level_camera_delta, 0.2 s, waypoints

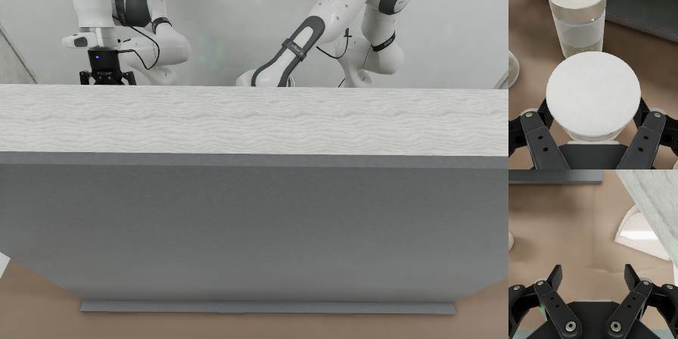R -411 606 684, 0 88 -47, -100 0 0, 87. L 96 793 571, 34 60 -72, -90 0 -43, 76. Camera 879, 1 80 60, 100 -1 0

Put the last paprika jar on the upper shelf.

R500500500500500500501 L500497499500500500459
